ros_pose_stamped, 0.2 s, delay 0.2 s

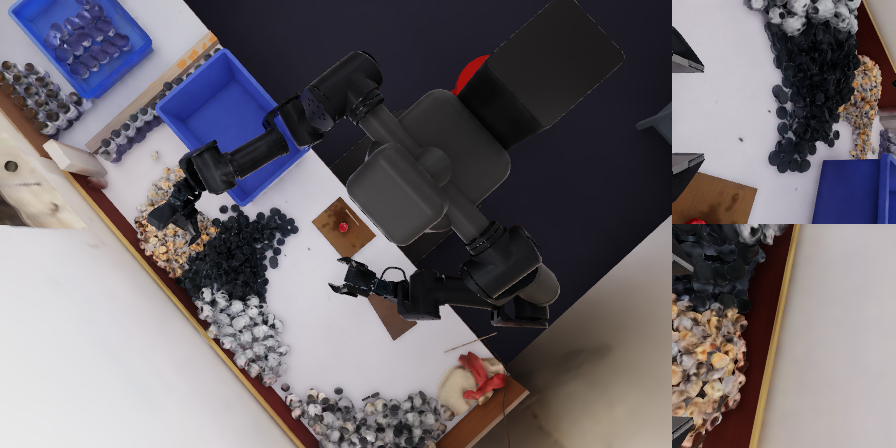R 560 -343 153, 77 19 -60, 26 -97 2, 107. L 276 56 98, 42 -65 -64, -88 -46 -11, 68. Camera 220 -10 1418, -3 -4 -100, -75 67 0
right_pose: {position: {x: 0.5599, y: -0.3435, z: 0.1533}, orientation: {x: -0.888, y: -0.120, z: -0.442, w: 0.050}}
right_gripper: {position: 0.1066}
left_pose: {position: {x: 0.2761, y: 0.0557, z: 0.0980}, orientation: {x: 0.762, y: -0.489, z: 0.387, w: 0.175}}
left_gripper: {position: 0.0682}

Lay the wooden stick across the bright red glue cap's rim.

left_pose: {position: {x: 0.2222, y: 0.0184, z: 0.0840}, orientation: {x: 0.730, y: -0.564, z: 0.331, w: 0.200}}
left_gripper: {position: 0.0580}
